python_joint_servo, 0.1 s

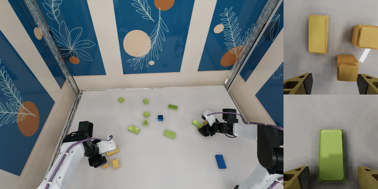R joints -9 104 50 -4 -32 -40, 398 -281 15, 52 45 -72, 65 -76 -1, 56. L joints 4 71 47 -57 12 71, 219 287 77, 15 -19 -97, -92 -40 -6, 54. Camera -56 76 814, 68 0 -74, -2 -100 -3
right.servo_j([-0.161, 1.815, 0.867, -0.066, -0.562, -0.698])
right.gripper.move(0.056)
left.servo_j([0.071, 1.248, 0.819, -0.998, 0.208, 1.242])
left.gripper.move(0.054)

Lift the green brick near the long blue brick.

right.servo_j([-0.161, 1.816, 0.868, -0.065, -0.562, -0.698])
right.gripper.move(0.013)
left.servo_j([-0.006, 1.262, 0.872, -1.060, 0.292, 1.206])
left.gripper.move(0.055)
